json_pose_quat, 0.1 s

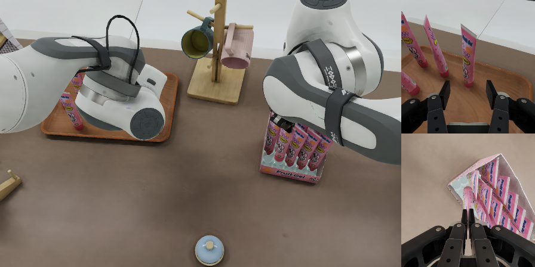R 513 -136 175, 2 -3 -100, 75 -66 3, 5. L 670 292 99, 76 38 -52, 44 -90 -1, 58. Camera 2 2 851, 57 7 -82, 12 -99 -1
{"right": {"position": [0.513, -0.136, 0.175], "rotation": [0.017, 0.911, 0.413, 0.003], "gripper": 0.005}, "left": {"position": [0.670, 0.292, 0.099], "rotation": [0.114, -0.851, -0.195, -0.474], "gripper": 0.058}}

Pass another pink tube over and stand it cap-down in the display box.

{"right": {"position": [0.519, -0.137, 0.171], "rotation": [0.013, 0.912, 0.411, 0.002], "gripper": 0.000}, "left": {"position": [0.683, 0.295, 0.091], "rotation": [0.118, -0.841, -0.202, -0.488]}}
